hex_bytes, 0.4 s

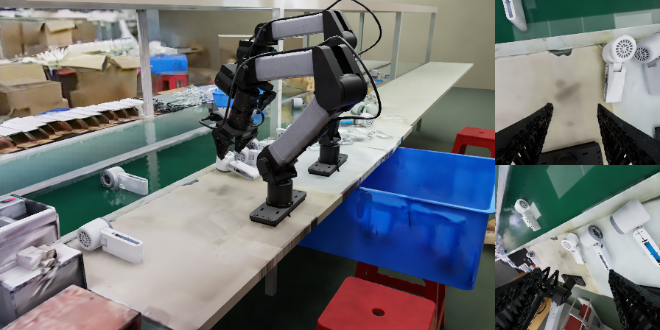R 2 273 1380, -34 86 -38, 75 49 44, 94. L -49 350 1123, -27 92 28, 66 -3 75, 66. Camera 460, 0 33 95, 100 0 0

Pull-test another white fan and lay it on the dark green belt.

800800800800800800004839A2283F8037F48233BE
